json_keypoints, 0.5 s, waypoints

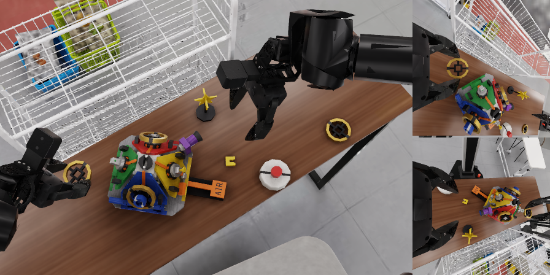R 442 -208 167, -4 42 -91, 98 -18 -13, 85. L 544 169 128, 21 -44 -87, -90 -43 0, 64. Camera 152 51 1089, 31 -18 -93, -51 -86 0
{"right": {"points": [446.6, -259.1, 276.1, 390.7, -199.0, 174.0, 493.1, -217.9, 160.8]}, "left": {"points": [519.0, 222.4, 232.5, 505.9, 151.2, 128.0, 581.9, 187.2, 127.8]}}

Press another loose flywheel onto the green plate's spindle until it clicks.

{"right": {"points": [421.9, -303.7, 273.6, 371.3, -243.1, 168.9, 465.9, -286.7, 151.3]}, "left": {"points": [520.8, 220.6, 299.2, 515.8, 152.4, 194.9, 577.3, 181.4, 195.2]}}
